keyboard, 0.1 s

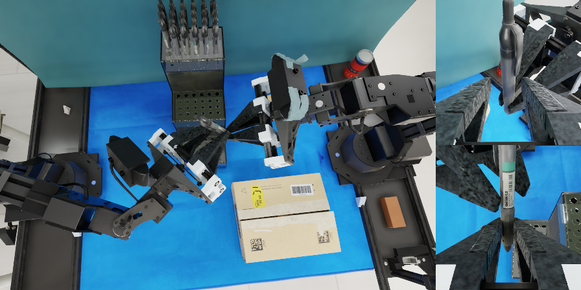R 24 412 146, -87 49 -9, -10 1 100, 8. L -2 388 140, 68 -1 73, 69 -33 -64, 25. Camera 779, 0 96 29, 100 0 0

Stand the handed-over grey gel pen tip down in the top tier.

R> x8 L> f1
